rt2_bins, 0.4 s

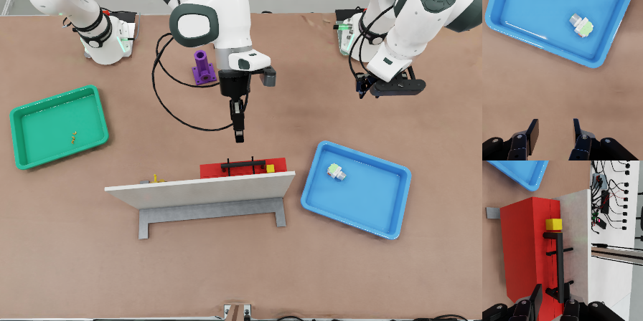R 519 20 300, 70 6 -71, 71 6 70, 29. L 361 408 246, 0 0 -100, 0 -100 0, 45. Camera 850 35 1043, -33 -1 -94, 0 100 -1

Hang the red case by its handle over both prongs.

1 128 128 128 128 128 128 169 128 128 128 128 128 128 128
